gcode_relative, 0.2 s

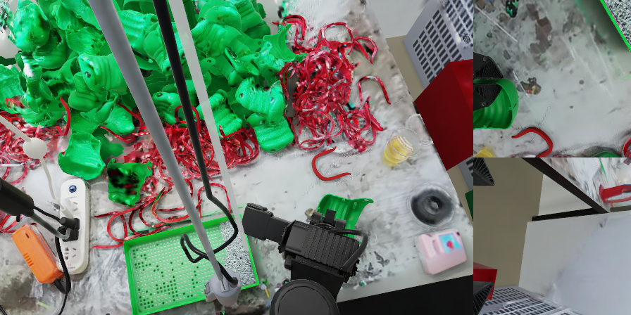R 482 -229 116, 80 13 -59, 16 -99 0, 108. L 191 329 67, 23 -33 -92, 83 -43 36, 7. Camera 99 524 773, 36 -7 -93, -19 -98 0

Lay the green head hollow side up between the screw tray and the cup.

T2 G91 G1 X-2.5 Y-2.4 Z-6.9 A-0.9 B-0.1 C-0.3 S0.0
